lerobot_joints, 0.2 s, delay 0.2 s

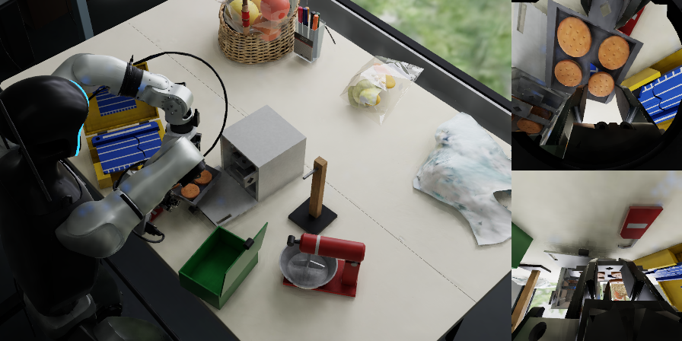R joints -114 -17 131 -39 -28 48 48, 236 7 47, 52 15 -84, -28 96 0, 30. L joints -108 38 -112 24 -27 -18 -65, 307 55 68, -8 -6 -99, -57 82 0, 40. Camera -203 -794 1200, 42 49 -76, 77 -64 0
{"right_j1.pos": -113.8, "right_j2.pos": -17.4, "right_j3.pos": 131.1, "right_j4.pos": -39.2, "right_j5.pos": -28.0, "right_j6.pos": 48.1, "right_j7.pos": 48.1, "right_grip.pos": 37, "left_j1.pos": -108.4, "left_j2.pos": 38.3, "left_j3.pos": -111.7, "left_j4.pos": 24.1, "left_j5.pos": -27.1, "left_j6.pos": -17.5, "left_j7.pos": -64.8, "left_grip.pos": 49}

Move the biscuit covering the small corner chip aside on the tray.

{"right_j1.pos": -113.8, "right_j2.pos": -17.4, "right_j3.pos": 131.1, "right_j4.pos": -39.2, "right_j5.pos": -28.0, "right_j6.pos": 48.1, "right_j7.pos": 48.1, "right_grip.pos": 23, "left_j1.pos": -108.4, "left_j2.pos": 28.6, "left_j3.pos": -109.0, "left_j4.pos": 36.1, "left_j5.pos": -30.3, "left_j6.pos": -18.1, "left_j7.pos": -70.0, "left_grip.pos": 41}
